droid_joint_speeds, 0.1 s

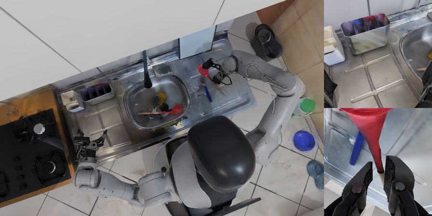R joints 34 -47 -64 -85 41 -13 53, 396 -295 59, -15 28 -95, 37 -87 -32, 15. L joints 96 -73 -149 -118 15 -50 -71, 352 453 271, 90 -34 -28, -36 -93 -2, 121. Camera 194 137 1345, 13 -5 -99, -35 -94 0

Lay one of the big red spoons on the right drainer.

[-0.21, 0.10, 0.18, 0.11, 0.21, 0.48, 0.07, 1.00, 0.00, 0.00, 0.00, 0.00, 0.00, 0.00, 0.00, 0.00]
